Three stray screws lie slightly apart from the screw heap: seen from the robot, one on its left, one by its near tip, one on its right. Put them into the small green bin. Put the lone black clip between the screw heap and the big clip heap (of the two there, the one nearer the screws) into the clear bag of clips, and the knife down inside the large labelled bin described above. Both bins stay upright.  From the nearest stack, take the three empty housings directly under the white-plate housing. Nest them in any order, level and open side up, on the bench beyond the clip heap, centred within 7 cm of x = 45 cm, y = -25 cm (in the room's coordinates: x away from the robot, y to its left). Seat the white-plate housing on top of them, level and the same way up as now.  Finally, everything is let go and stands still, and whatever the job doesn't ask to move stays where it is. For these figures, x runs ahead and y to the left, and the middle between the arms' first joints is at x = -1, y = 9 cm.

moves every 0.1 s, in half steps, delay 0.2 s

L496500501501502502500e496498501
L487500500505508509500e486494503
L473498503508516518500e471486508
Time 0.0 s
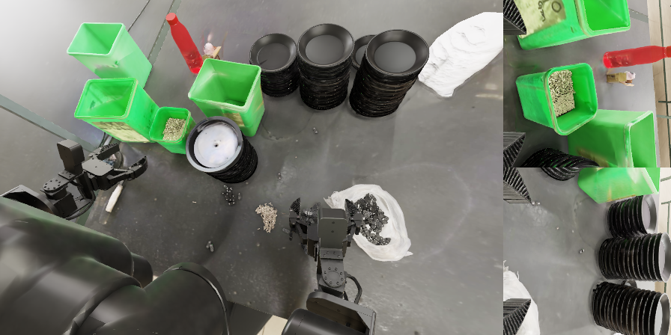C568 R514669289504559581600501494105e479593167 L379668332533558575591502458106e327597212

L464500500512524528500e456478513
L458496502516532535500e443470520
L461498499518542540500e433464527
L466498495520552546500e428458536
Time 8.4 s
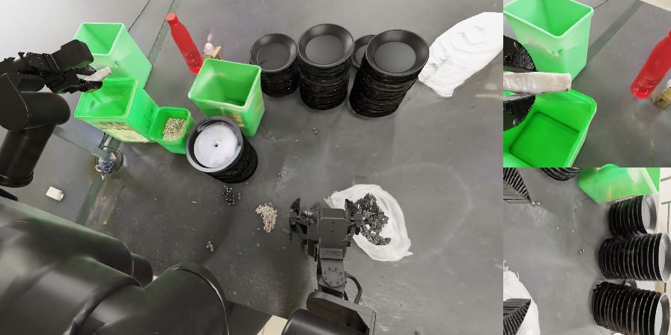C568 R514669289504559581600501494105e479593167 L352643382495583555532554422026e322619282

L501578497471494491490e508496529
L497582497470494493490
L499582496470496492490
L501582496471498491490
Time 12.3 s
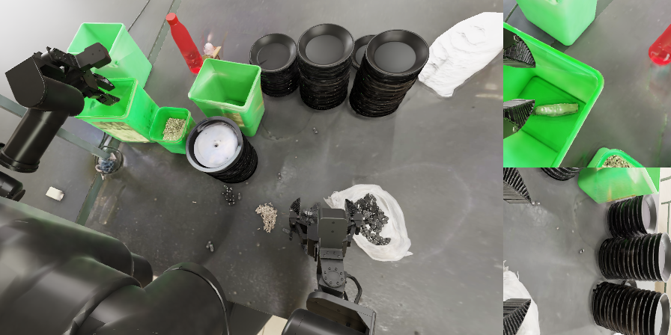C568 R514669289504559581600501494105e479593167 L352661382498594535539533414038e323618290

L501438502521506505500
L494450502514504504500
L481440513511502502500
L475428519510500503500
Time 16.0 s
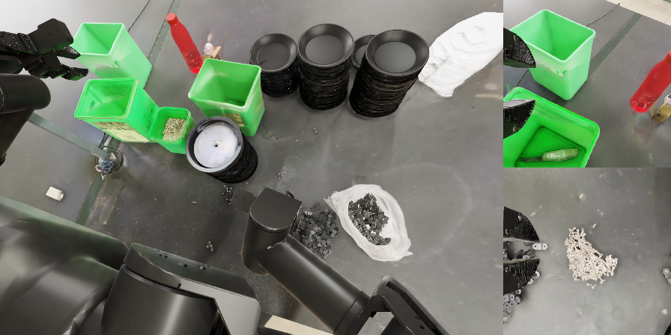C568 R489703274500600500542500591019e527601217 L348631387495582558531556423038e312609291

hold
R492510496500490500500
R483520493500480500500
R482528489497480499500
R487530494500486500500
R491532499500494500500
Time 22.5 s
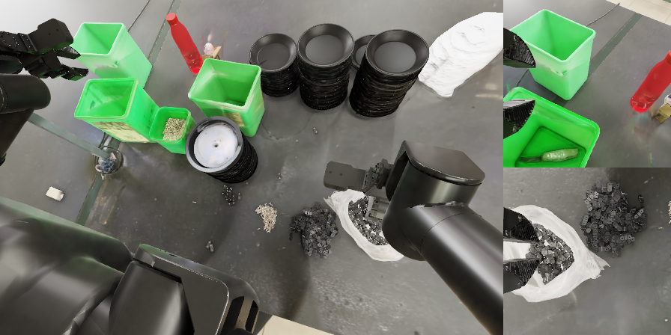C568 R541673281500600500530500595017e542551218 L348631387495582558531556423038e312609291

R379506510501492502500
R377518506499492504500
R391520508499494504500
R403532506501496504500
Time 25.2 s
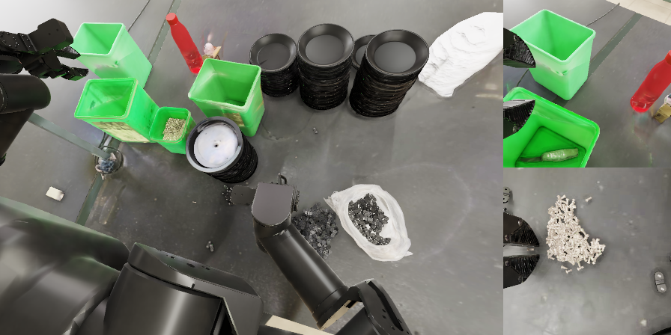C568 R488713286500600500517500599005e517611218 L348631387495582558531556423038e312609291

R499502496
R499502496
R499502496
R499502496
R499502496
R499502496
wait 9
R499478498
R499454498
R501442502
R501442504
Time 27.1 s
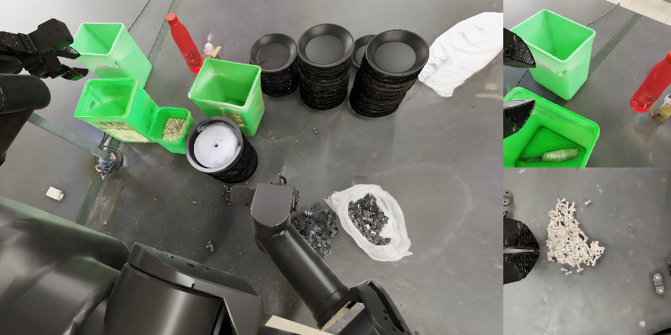C568 R487711285500600499517501599002e518610218 L348631387495582558531556423038e312609291

R501466504
R502486506
R504496501
R504496501
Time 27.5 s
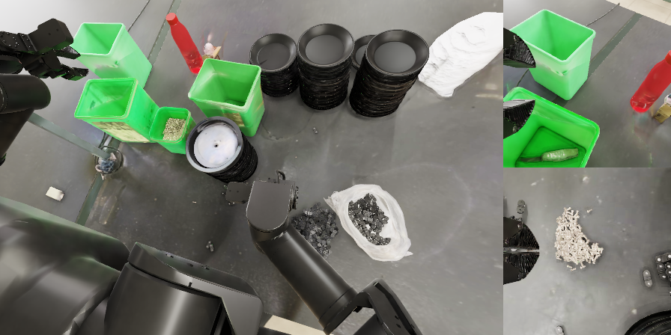C568 R487703285500600500517500599002e520608217 L348631387495582558531556423038e312609291

R503496501
R501496504
R501496504
hold
R503498503
R503498503
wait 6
R490474497499500504498
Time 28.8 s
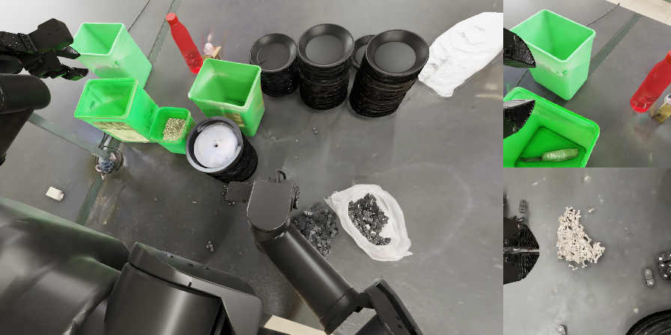C568 R488703286500600500517500599002e521607217 L348631387495582558531556423038e312609291

R481448494501500508498
R467418497503500514498
R453400497503500520498
R437392513507498521498
R426396524510496522498
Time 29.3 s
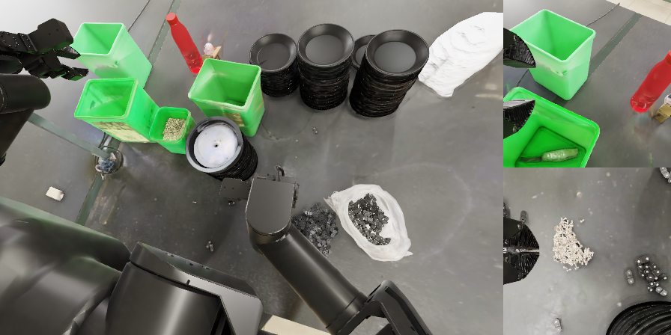C568 R482691285492600500517501599002e523604216 L348631387495582558531556423038e312609291

R409406536512494523498
R402412547516492522498
R392424554516490522498
R389434558518490521498
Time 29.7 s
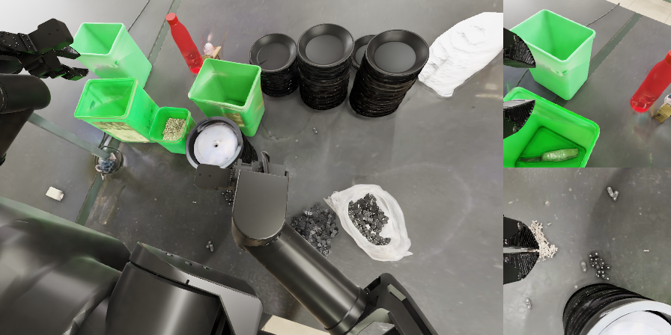C568 R467671290477597506514497599002e523604217 L348631387495582558531556423038e312609291

R385446565520490521498
R384456568519488519498
R386468573518486515498
R386476575519486512498
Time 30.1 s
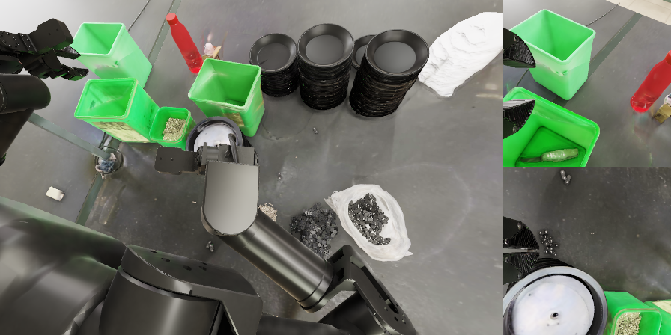C568 R445658302463592516508486599002e515614227 L348631387495582558531556423038e312609291

R388490579520486510498
R388500581519486506498e437524575
R396516585518484502498e438516577
R399526586518482498498
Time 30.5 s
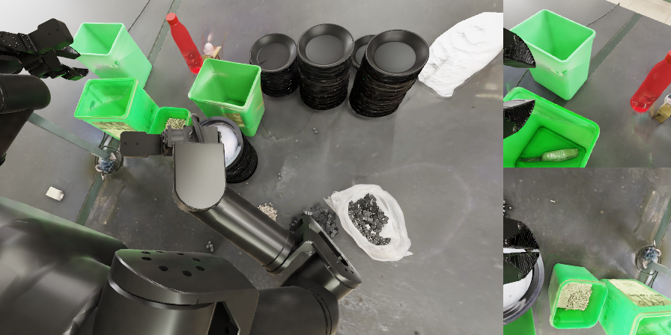C568 R423654318454585525500472596002e501622241 L348631387495582558531556423038e312609291

R418542581514486493498
R430548573511486490498
R448560571510484486498
R458566569509484484498
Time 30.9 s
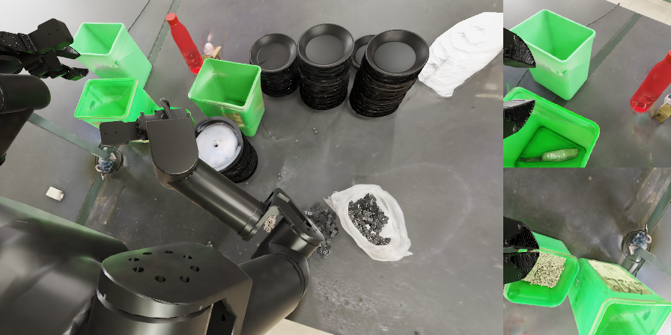C568 R404660335453583530489461591002e490624255 L348631387495582558531556423038e312609291

R473564569510482480498
R479556567514478478498e477464576
R484546558516474478498e488460570
R491542548517470475498
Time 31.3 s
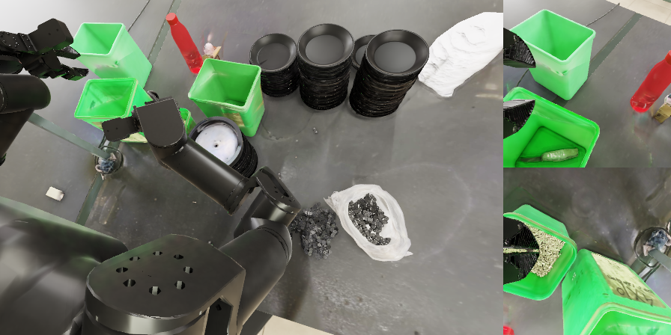C568 R396672349458585531473456586002e482621267 L348631387495582558531556423038e312609291

R490540533517468477498
R491542524520466478498
R491544516522464478498
R491546511522462478498
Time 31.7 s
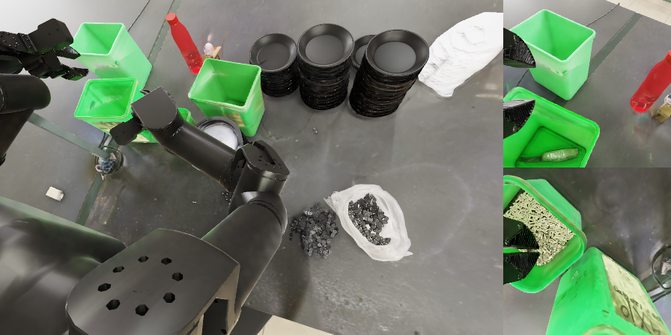C568 R394680358464587534449452571002e480614278 L348631387495582558531556423038e312609291

R494542506519466481498
R498538505516472484498
R499522503509484490498
R500508500503494497498
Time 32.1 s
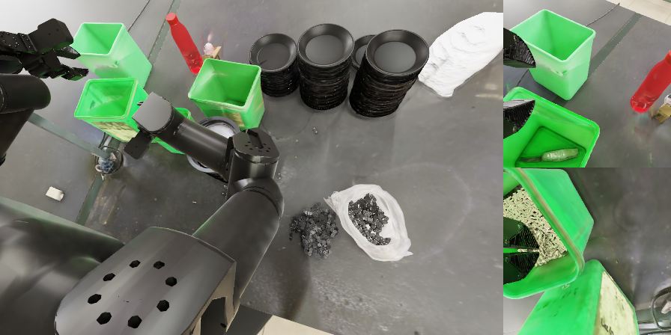C568 R392688360467586538428451548002e478611283 L348631387495582558531556423038e312609291

R497500499
hold
hold
hold
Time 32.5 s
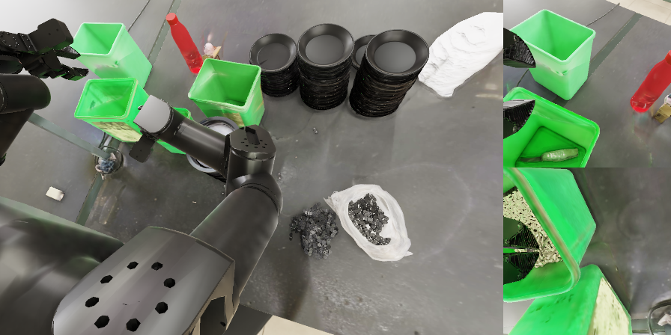C568 R392689360467586539424451544002e478610284 L348631387495582558531556423038e312609291

hold
R500502500500500500514
R500502500500500500512
R500502500500500500509
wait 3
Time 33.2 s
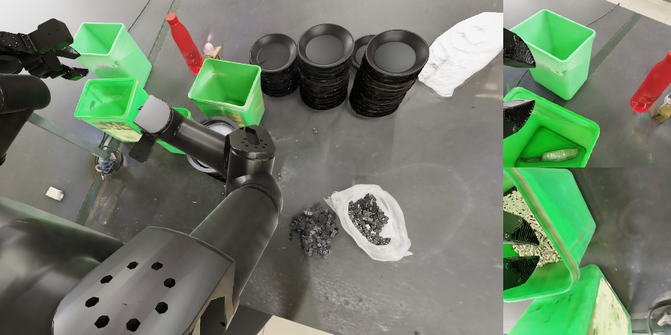C568 R392690360467586539424451543012e478610284 L348631387495582558531556423038e312609291

hold
R501484497492512507500
R504470494483526512500
R506456494481534517500
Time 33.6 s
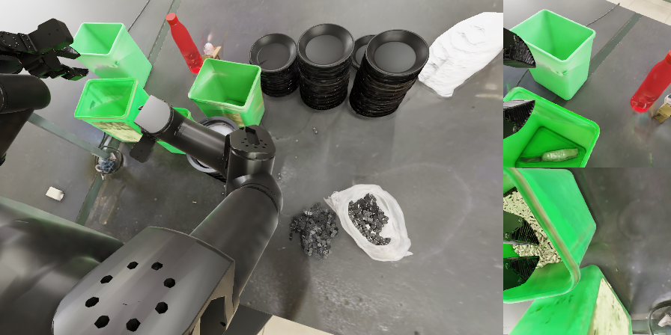C568 R392690360468586539425452545012e478610283 L348631387495582558531556423038e312609291

R505454490479538520500
R507456483478538522500
R507456478479536524500
R514454466481536524500
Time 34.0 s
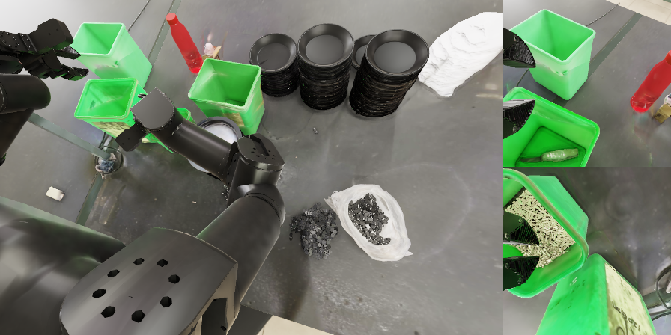C568 R393682358466588534444452568012e479613279 L348631387495582558531556423038e312609291

R513452453481534526500
R514446436483528525500e541520454
R519442428484524522500e547516452
R523440433491516518500
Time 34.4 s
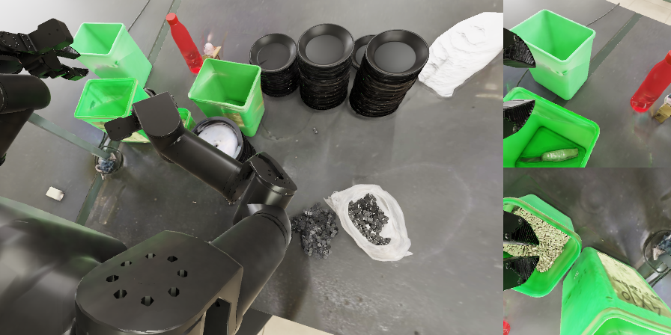C568 R396673350460586531471456585012e483618271 L348631387495582558531556423038e312609291

R524444441494510515500
R528462441497504503500
R526478436497500492500
R534500408496496489500
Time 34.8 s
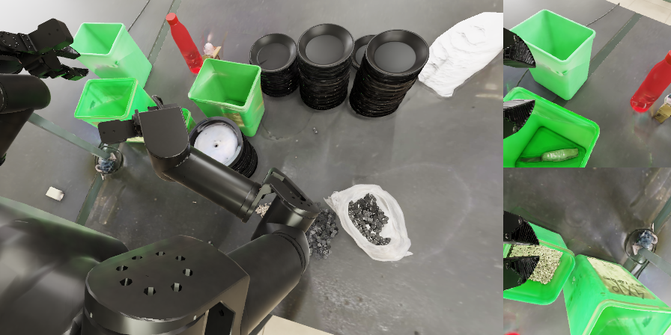C568 R401662338454584530485459590012e491620262 L348631387495582558531556423038e312609291

R542512388496494489500
R556530379492496488500
R561536382488496489500
R573546394485500486500
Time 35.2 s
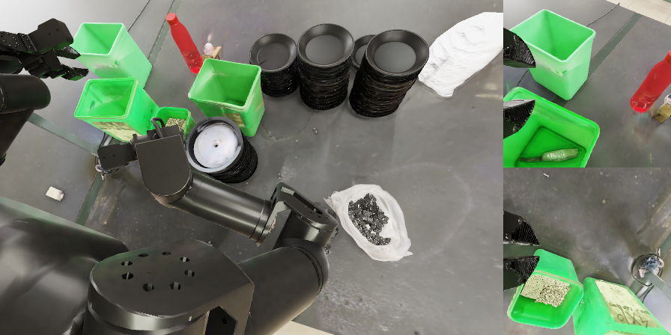C568 R410663320461588528481462591012e500620254 L348631387495582558531556423038e312609291

R584550405484502484500
R589558416482504485500
R597564424483506482500
R599566432485508480500
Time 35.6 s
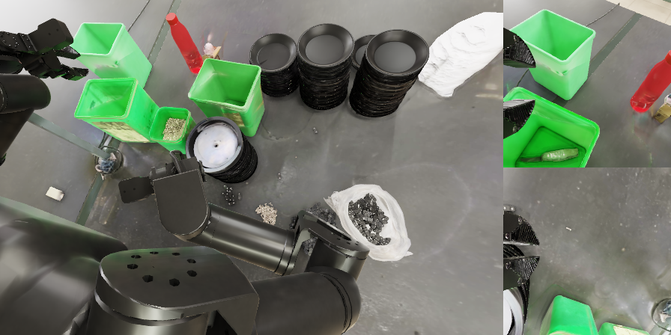C568 R425672300470593519478474594012e511617242 L348631387495582558531556423038e312609291

R598568434483508481500
R602572439485510480500
R605574442486510479500e525474451
R599570444487508481500
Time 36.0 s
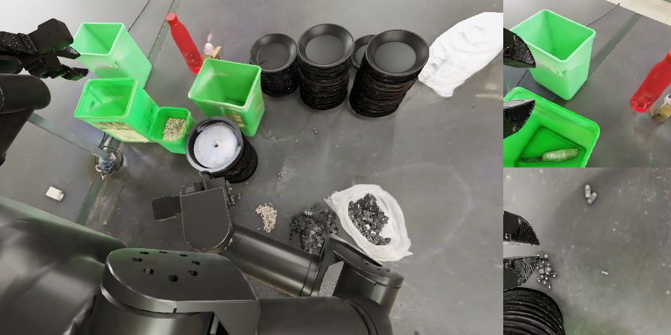C568 R445686287483598510480487597012e519611232 L348631387495582558531556423038e312609291

R595566450487508481500
R572548464490506484500
R552534473494504489500
R527518486
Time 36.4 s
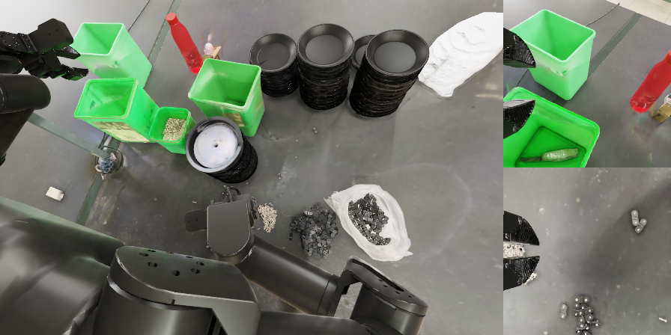C568 R464699277497600502484497599012e523607225 L348631387495582558531556423038e312609291

R513508494
hold
hold
hold
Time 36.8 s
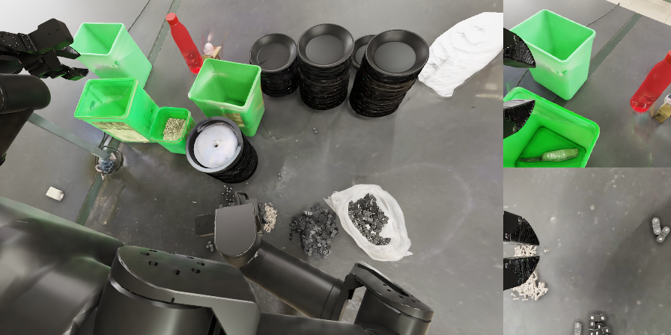C568 R468703274500600500485500599012e524606224 L348631387495582558531556423038e312609291

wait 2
R490512497500498500500
R479526495500496500500
R478532493
R486532496
R495532498
R495530498
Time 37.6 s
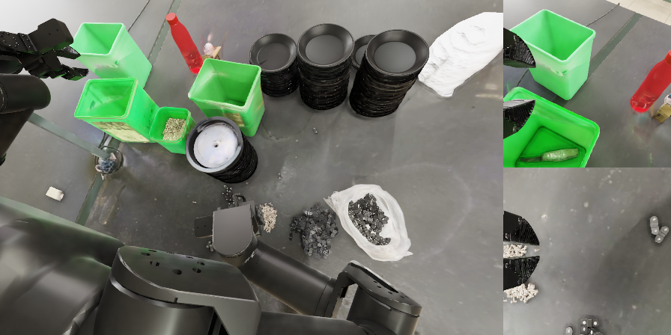C568 R466707274500600501484499599012e521608225 L348631387495582558531556423038e312609291

R497526497
R496520501
R498510501500498500487
R498504501500498500487
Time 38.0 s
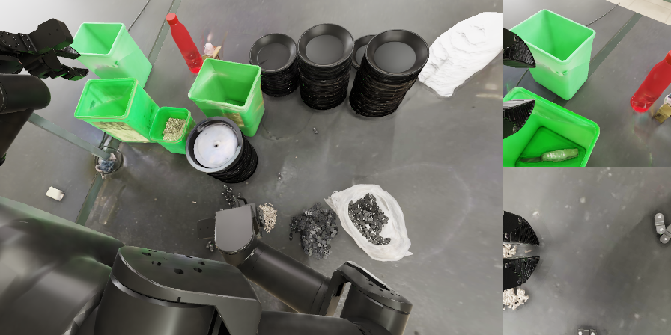C568 R466713273500600500484500599012e520610225 L348631387495582558531556423038e312609291

R500500500500500500492
R500500500
hold
hold
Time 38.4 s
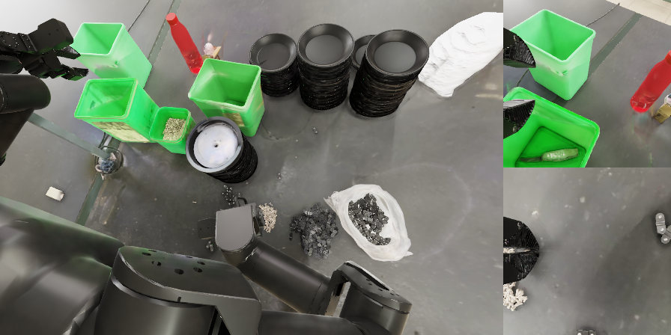C568 R466713273500600500483500599002e520610225 L348631387495582558531556423038e312609291

R500472500
R498446501
R484426503501496502498
R474420505501494502498
R450414513499488504498
R431408520501484508498
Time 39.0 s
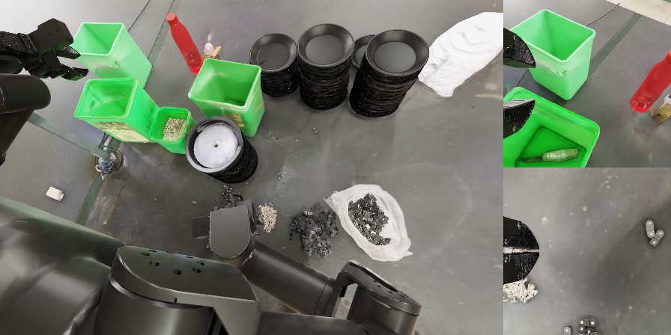C568 R465703273501600500483501598002e522608226 L348631387495582558531556423038e312609291

R413408541506482513498
R406412552509480514498
R403420568512478515498
R403426576513478514498
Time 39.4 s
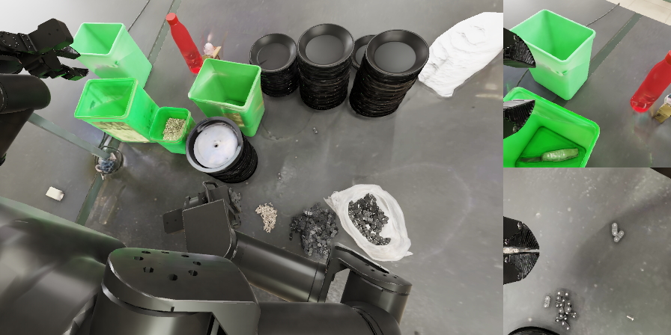C568 R452685278496600500472499596002e520610232 L348631387495582558531556423038e312609291

R406436588516478516498
R407442593518478515498
R415454603520482514498
R414460606520482514498
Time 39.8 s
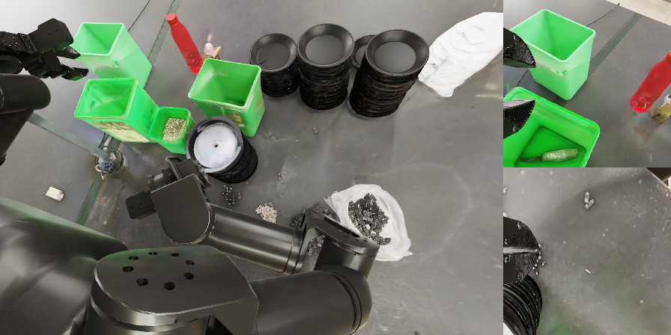C568 R432672292484599507458487590002e512615246 L348631387495582558531556423038e312609291

R420470610520482510498
R423476613522484509498
R429490618520486508498
R434502620517486507498
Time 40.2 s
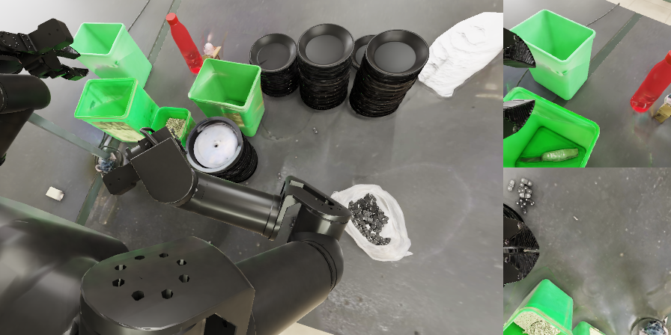C568 R415665313473595517448471581002e503616260 L348631387495582558531556423038e312609291

R447514616516490503498
R459524607513494500498
R471538595508496497498
R481546591506498494498
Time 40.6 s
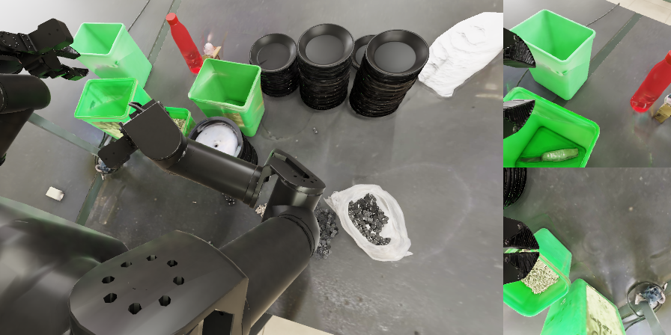C568 R402667336467591526443459572002e493614271 L348631387495582558531556423038e312609291

R487548579507498495498
R486546564508496497498
R488546544508494497498
R486540532509492497498
